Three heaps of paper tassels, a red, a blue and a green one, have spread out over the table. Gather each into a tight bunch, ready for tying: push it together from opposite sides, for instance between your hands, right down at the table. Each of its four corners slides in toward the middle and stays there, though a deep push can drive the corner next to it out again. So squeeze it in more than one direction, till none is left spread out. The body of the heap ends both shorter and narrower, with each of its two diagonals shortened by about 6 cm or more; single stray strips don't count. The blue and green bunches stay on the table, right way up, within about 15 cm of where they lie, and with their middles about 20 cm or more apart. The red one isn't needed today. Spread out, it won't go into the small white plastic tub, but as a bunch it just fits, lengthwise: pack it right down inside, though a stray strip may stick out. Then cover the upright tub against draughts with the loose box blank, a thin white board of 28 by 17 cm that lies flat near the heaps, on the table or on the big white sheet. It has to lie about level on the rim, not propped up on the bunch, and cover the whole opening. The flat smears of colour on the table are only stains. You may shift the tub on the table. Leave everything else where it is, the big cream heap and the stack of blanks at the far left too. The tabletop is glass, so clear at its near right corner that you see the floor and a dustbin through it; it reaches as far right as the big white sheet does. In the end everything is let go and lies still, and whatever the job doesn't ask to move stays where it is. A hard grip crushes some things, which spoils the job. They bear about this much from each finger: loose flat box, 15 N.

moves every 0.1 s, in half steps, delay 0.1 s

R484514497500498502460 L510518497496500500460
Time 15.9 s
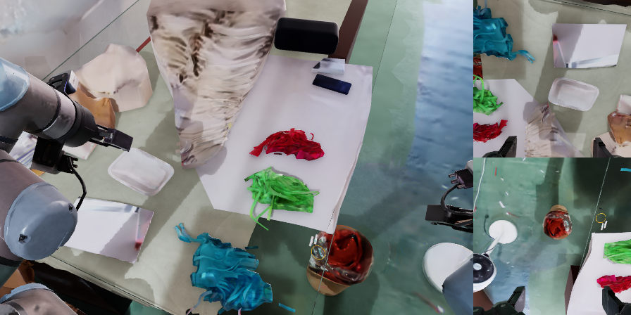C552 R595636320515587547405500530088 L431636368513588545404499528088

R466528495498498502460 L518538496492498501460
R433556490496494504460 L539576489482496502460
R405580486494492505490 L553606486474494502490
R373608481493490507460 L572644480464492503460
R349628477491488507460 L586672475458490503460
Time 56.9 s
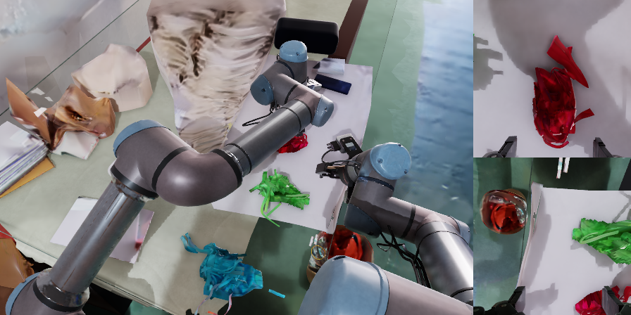C552 R569704391493588547404481520087 L550716452517599501489501599087

hold
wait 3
L500520502
L500540502500498500500
L500562502
L500580500500496500500
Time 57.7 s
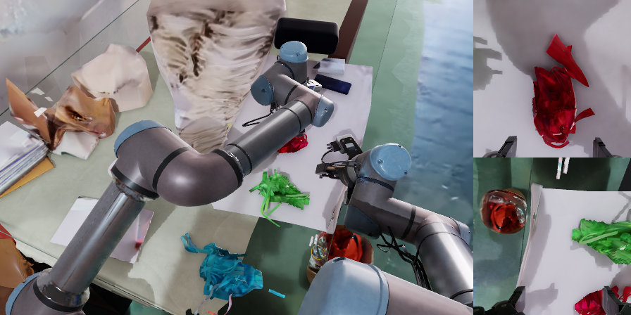C552 R569704391493588547404481520087 L550719452517599501489501599087

L500584500
L500584500
L500578500
L500574500
L498554500
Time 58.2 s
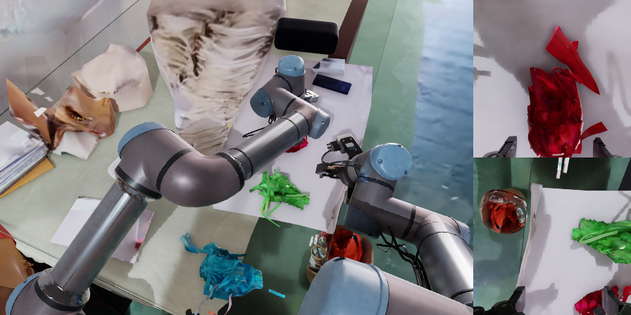C552 R569704391493588547404481520087 L550730452517599501488501599087

L498536498
L498522498
L498512498
L500506500
L500504500
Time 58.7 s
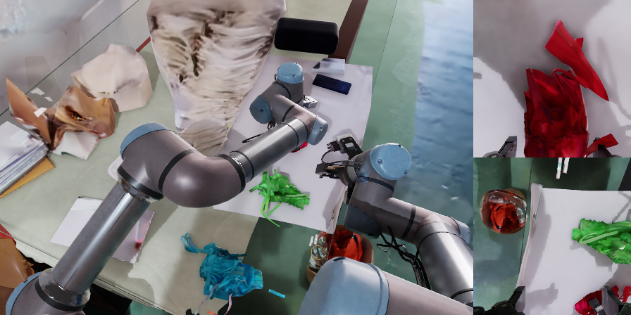C552 R569704391493588547404481520087 L550735452517599501488501599087

hold
hold
hold
hold
hold
L500498500500500500460
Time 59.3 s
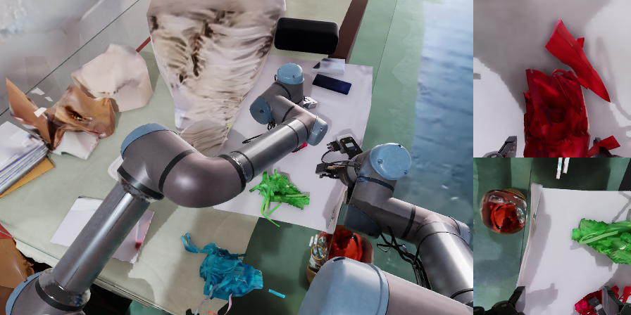C552 R569704391493588547404481520087 L550735452517599501488501599087

L500498500500500500460
L500498500500500500460
hold
L500500500500500500460
L500500500500500500460
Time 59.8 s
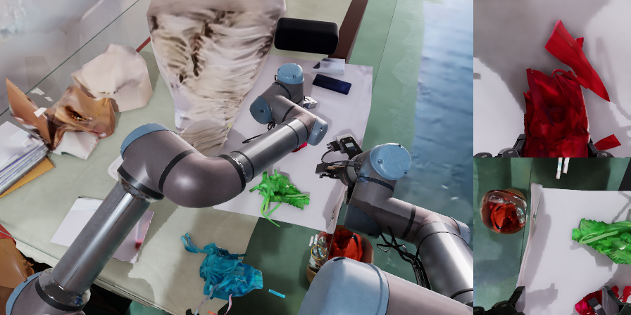C552 R569704391493588547404481520087 L550735452517599501488501599056

L500500500500500500460
L500500500500500500460
L500500500500500500460
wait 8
R499500494 L500480500
R495500490 L500458500
R488500479 L500418500
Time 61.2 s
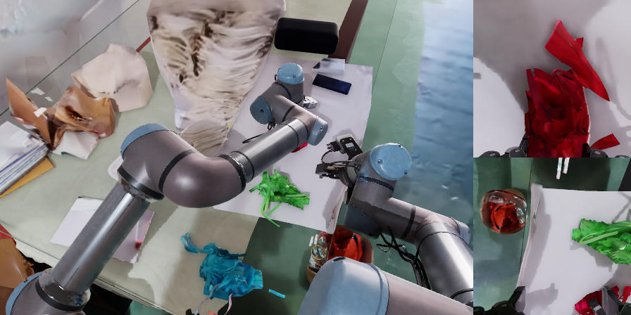C552 R569704390493588547404481520087 L550735452517599501488501599056

R482500470 L500380502
R471500463 L490366497
R459502460498500502500 L480364494502504500490
R447502459 L455382486502508500490
R439504461496500504500 L433404480502510500490
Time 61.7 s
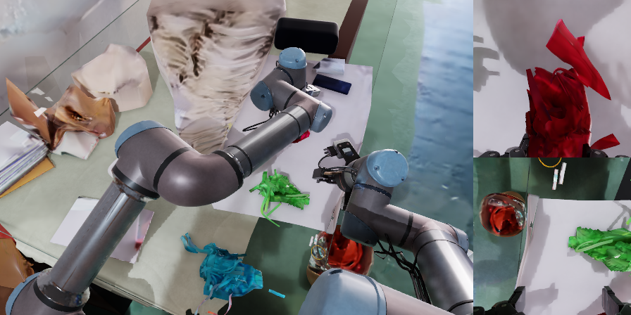C552 R565704386492588547404481520087 L549718451517599501489501599056

R417504459 L394430467500516500490
R399506456494498503500 L361454454500520500490
R376508450494498505500 L328466442500526498490
R358508446492498505500 L303474433500530498490
R346510445492498505500 L285480426500532498490
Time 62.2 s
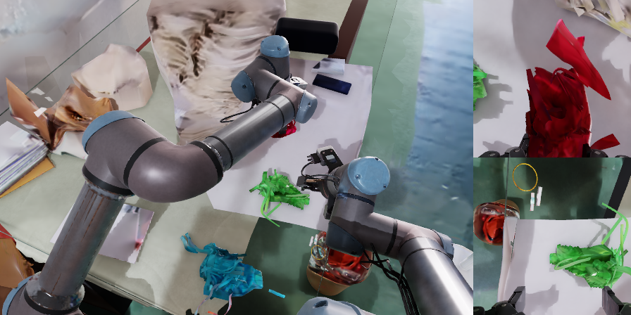C552 R552705380491589545404480520087 L533710446516599500497501600056

R340510445492500505500 L278482423500534498490
R338510446492500505500 L272486421500534500490
R340510451492500505500 L272490421500536500490
R341510455491498507500 L270494421500536500490
R343510461489498507500 L270498421500536500490
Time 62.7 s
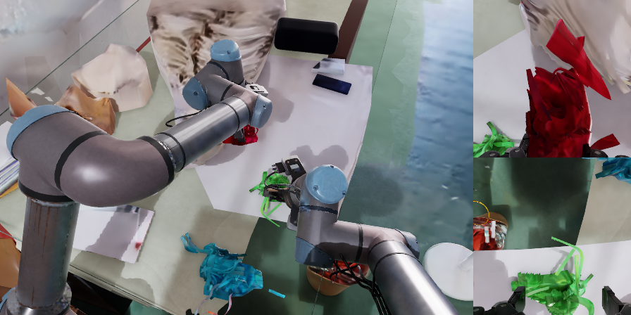C552 R526707371488591540405478520087 L496707434516599496517501599056

R344510467489498507500 L270504421500536498490
R346510471490498505500 L272510419500534498490
R349510479492500505500 L272514419500534498490
R351510484492500505500 L272516419500534500490
R357510486492500505500 L278518421500534500490
